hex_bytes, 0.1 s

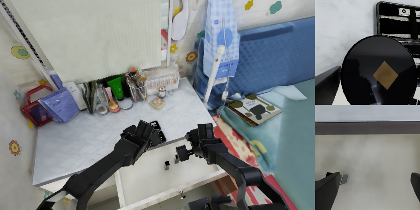R 168 749 329, -15 87 46, 95 0 31, 75. L -72 697 325, 1 85 53, 90 -24 36, 76. Camera 747, 0 79 62, 100 0 0

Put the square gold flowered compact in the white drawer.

8008008008008008002277477A37B57F17F7820550
